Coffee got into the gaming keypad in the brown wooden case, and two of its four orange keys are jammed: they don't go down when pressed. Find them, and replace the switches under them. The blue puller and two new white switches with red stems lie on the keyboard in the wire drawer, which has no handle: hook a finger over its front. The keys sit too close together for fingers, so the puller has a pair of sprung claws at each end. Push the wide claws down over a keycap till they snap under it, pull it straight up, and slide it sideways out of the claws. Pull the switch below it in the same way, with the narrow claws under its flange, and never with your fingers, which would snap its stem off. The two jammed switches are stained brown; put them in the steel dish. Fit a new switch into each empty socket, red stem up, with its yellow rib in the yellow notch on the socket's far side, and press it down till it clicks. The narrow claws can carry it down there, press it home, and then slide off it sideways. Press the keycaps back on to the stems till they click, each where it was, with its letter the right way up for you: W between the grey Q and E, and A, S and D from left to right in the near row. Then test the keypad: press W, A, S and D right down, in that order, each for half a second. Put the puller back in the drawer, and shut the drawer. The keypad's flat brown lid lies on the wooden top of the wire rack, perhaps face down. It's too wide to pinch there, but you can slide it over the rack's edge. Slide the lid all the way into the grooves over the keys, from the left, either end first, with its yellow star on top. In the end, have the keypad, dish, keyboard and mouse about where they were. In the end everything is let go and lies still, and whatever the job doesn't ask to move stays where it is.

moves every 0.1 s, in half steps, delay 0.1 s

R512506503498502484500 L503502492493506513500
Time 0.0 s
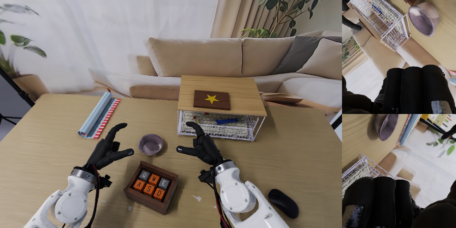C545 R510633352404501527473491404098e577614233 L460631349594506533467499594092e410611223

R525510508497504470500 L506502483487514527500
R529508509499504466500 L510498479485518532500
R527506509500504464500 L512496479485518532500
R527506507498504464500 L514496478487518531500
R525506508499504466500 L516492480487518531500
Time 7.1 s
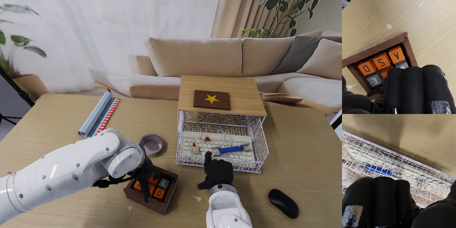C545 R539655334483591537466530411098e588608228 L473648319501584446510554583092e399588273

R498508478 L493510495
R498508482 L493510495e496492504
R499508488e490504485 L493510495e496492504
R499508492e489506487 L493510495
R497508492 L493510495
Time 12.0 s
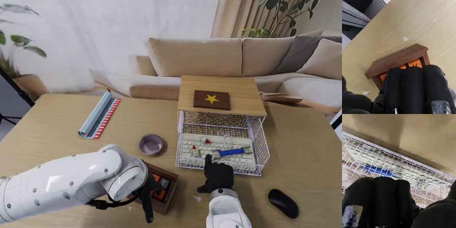C545 R538655332483591536466529411098e586609224 L475647306499583444509556582092e396584273

R500506496 L484492518
R500506496 L482494516
R500506496 L478494518
R500506496 L487494513
R500506496 L497502508
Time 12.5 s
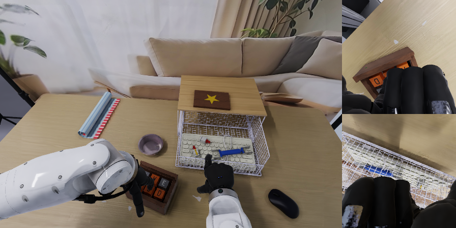C545 R538655332483591536466529411098e586609224 L469646309499583444508556582092e392582271

R500506496 L503508506
R500506496 L502510502
R498506496 L504510502
R500506496 L504510502
R500506496 L502512502
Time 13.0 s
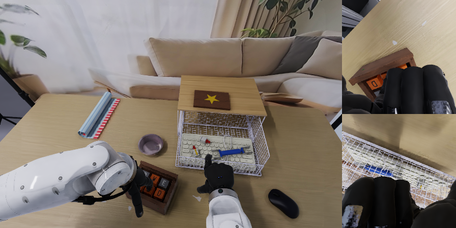C545 R538655332483591536466529411098e586609224 L468649309499583444508556583092e392582270

R500506496 L504506502
R500506496 L502504502
R500506496 L502504502
R500506496 L502504502
R500506496 L502504502
R500506496 L502504502
R500506496 L502504502
R500506496 L502504502
R500506496 L502504502
R500506496 L502504502
R500506496 L502504502
R498506496 L502504502
R500506496 L502504500
R500506496 L502488500
R500506496 L502472502
R500506496 L485474512
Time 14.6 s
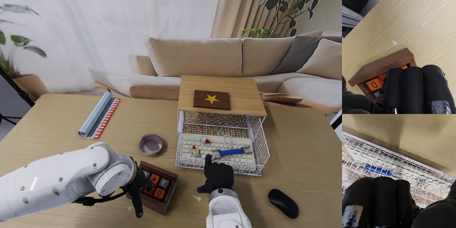C545 R538655332483591536466529411098e586609224 L468649309499583444508556582092e391582270

R500506496 L472482525
R500506496 L478490520
R500506496 L482492520
R500506496 L482492518
R500506496 L478492520
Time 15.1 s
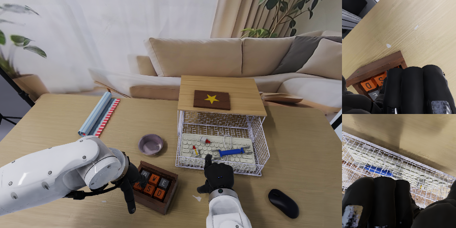C545 R538655332483591536466529411098e586609224 L462646311499583444509556582092e388579268

R500506496 L487494515
R498506496 L497500510
R500506496 L503506506
R500506496 L502510504
R500506496 L502510502
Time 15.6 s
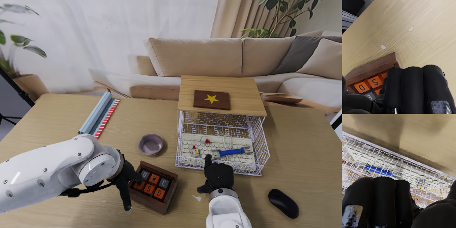C545 R538655332483591536466529411098e586609224 L459647313499583444508556583092e387578267

R500506496 L504510504
R498506496 L502514502
R500506496 L502512500
R500506496 L500512498
R500506496 L500512496
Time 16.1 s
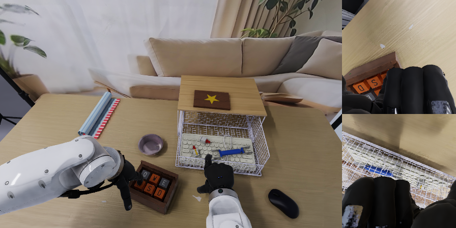C545 R538655332483591536466529411098e586609224 L459648314500584445509555583091e387579267

R500506496 L500512496
R500506496 L500500500
R500506496 L500500500
R500506496
R500506496
R500506496
R500506496
R500506496
R500506496
R500506496
R498478504 L500472500
R499450512 L500444500
R491436527497496510500 L501440508511498493500
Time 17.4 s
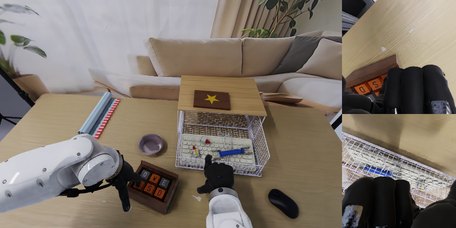C545 R538654331483593533466526410098e587608225 L458646312499582443508557582091e386578266

R484430540496490521500 L499452508519494486500
R486440546494488525460 L492472501520490480460
R487446550495488527460 L490482499522490478460
R488452560495488529466 L486488499520490478471
R489456569495490529482 L486490501520490476487
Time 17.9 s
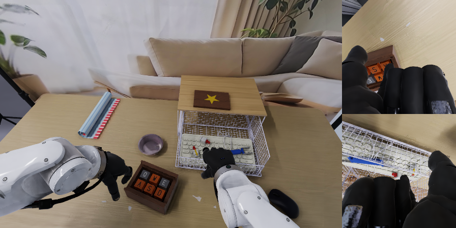C545 R532644338460589520472509404050e589607231 L456638313515589457509543590046e378571256

R494466581495492529494 L482494506522488476500
R494474585493492529500 L480498504522488476500
R503484586493492527500 L480500504521488474500
R505490586493494527500 L479500506519488474500
R510498579492496525500 L479502506517488474500
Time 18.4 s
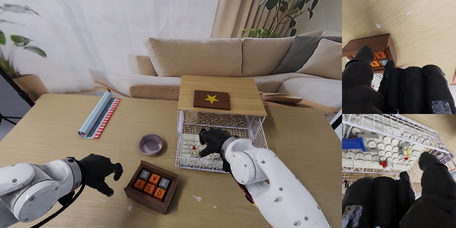C545 R529641354436577505482492402036e585608244 L452637315541588477507523597036e371562242

R511500567494496521500 L479502508516488478500
R511500551497498514500 L482504504511492485500
R510502541499500512500 L486502503511494485500
R508504535497500512500 L488500505513494485500
R509502531497500512500 L488502503509494487500
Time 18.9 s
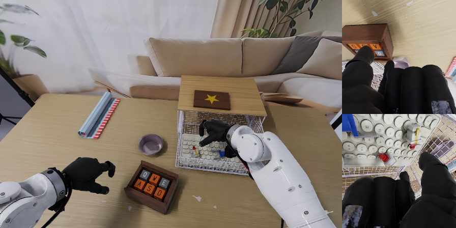C545 R530644367424565497489482402036e580607255 L447637317558581493501509600036e369556236

R507498527499500510500 L490500503507496487500
R506496519 L494498503505498493500
R504496516 L494498503505496493500
R502498516502500502500 L496494504509494489500
R502502518502500504500 L492498503509494487500
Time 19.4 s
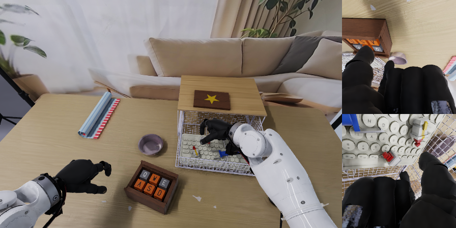C545 R531646369421561495490480403036e579607259 L445637318565576498498504600036e369555235

R502502518 L492498501507496487500
R502500516502500504500 L494498503507496491500
R501494512 L498498502506498495500
R501492510
R499490508 L504494502
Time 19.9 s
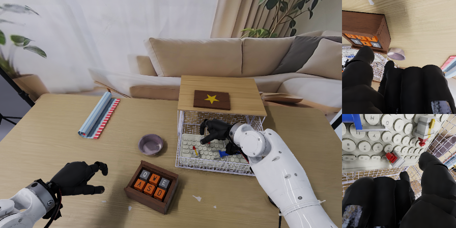C545 R531648371420559494491479403036e578606261 L443638318570571504494500600036e369555234

R499490508 L504494504
R499488508 L504494504
R501488508 L504494502
R501492506 L502496502
R500494504 L502496502
hold
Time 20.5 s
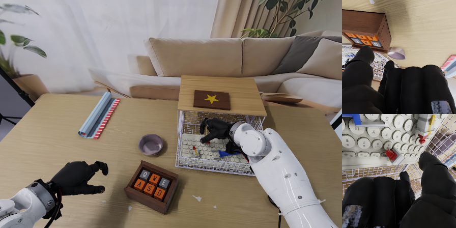C545 R531647372420559495491480402036e578606261 L443637318571571504494500600036e369555234

hold
hold
hold
R501514506500506500500
R499526510500510500500
R499544508498506500500
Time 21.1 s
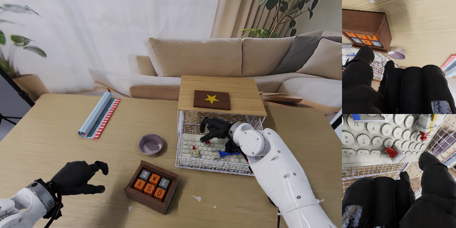C545 R531648373420559498489481402036e577606261 L444637318571571504494499600036e369555234

R498554504
R500538502
R500520502
R500508502500500500464
R500506498498500500464
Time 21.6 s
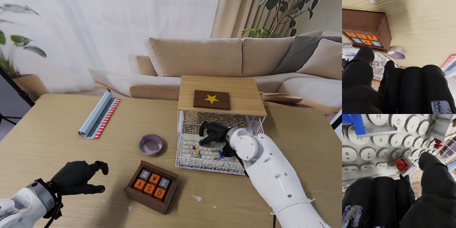C545 R531655375419559499487481403031e574607262 L444637318571571504494499600036e369555234

R502506498498500500477
R502504498498500500477
R502504498498500500477
R501482494
R501460488
R501444490
R501444490
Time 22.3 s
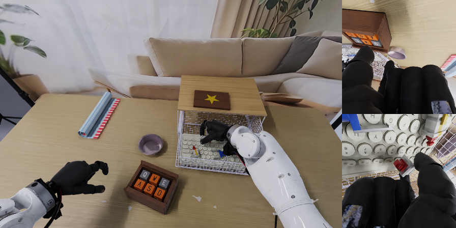C545 R531651373419559498487479403026e575607262 L444637318571571504494499600036e369555234

R501466494
R502488498
R502502498
hold
hold
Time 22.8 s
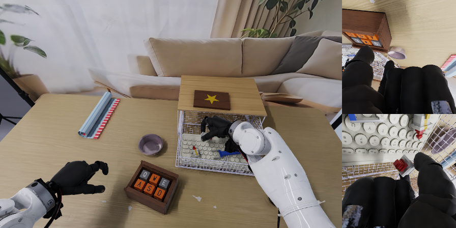C545 R531645372419559498487480403026e578607259 L444637318571571504495499600036e369555234

hold
R500474464498508498490
R499448430498514498490
R494456416500512500490
R496480420498512500490
R500492424496512500490
R503500425498512500490
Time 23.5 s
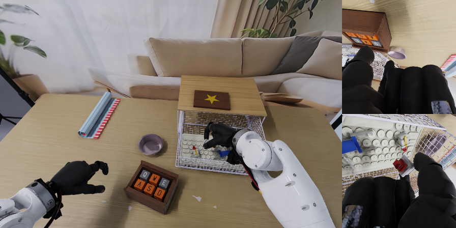C545 R532637354420559507475477406026e582610242 L444637318571571504495499600036e369555234

R505508425498512500490
R505514425498512500490
R507520429498512500490
R509526429496512500490
R511530431496512500490
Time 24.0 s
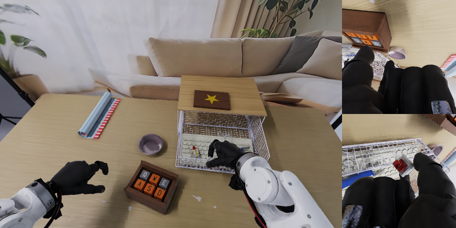C545 R533640338421559514465475410026e583610224 L444637318571571504495499600036e369555234

R512534435498512500490
R513540434498512500490
R514542436496512502490
R516546440496514502490
R516548444496516502490
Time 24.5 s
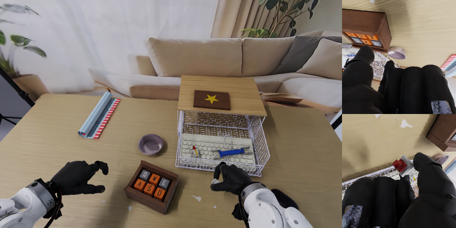C545 R537649323422559522456473415026e582606207 L444637318571571504495499600036e369555234

R516550444496514502490e488478445
R515552454496512502490e488482459
R515552464496512502480
R512544475498510502480
R508536481498508502480
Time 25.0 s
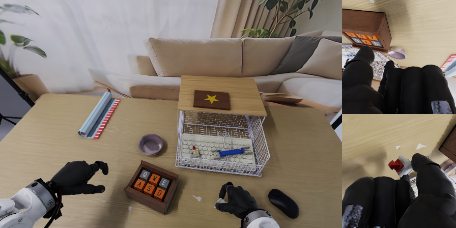C545 R541661312424558530446471421023e578603196 L444637318571571504495499600036e369555234

R507528485498506502490
R505520489
R503518494
R500516498
R498516500
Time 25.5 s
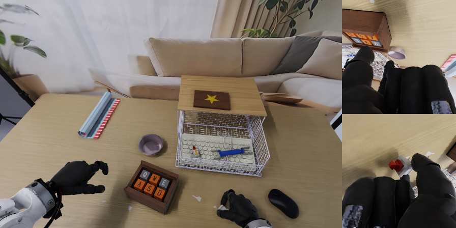C545 R543667309425558532444469423023e576602194 L444637318571571504495499600036e369555234

R496514502
R498510502
R498510502
R498510502
R496506502500502502520
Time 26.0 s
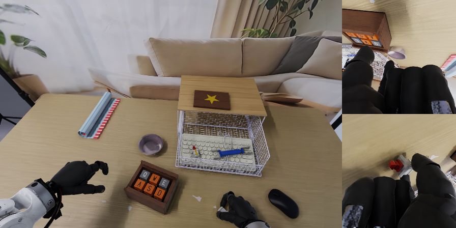C545 R543670309425558532444469423023e575603194 L444637318571571504495499600036e369555234

R496500502500502502520
R498500502500500500515
hold
hold
hold
